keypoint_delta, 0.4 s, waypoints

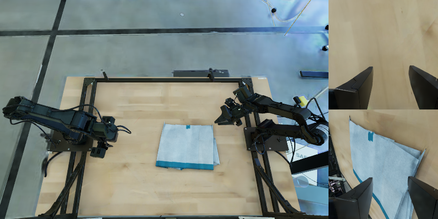R 291 974 367, -75 61 -26, 62 78 3, 38. L -242 936 258, 31 95 -5, -17 0 -98, 39. Camera 1049, 1 91 41, 100 -1 0

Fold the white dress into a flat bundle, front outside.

R509491503498495500503503501 L617487462502500505497500497
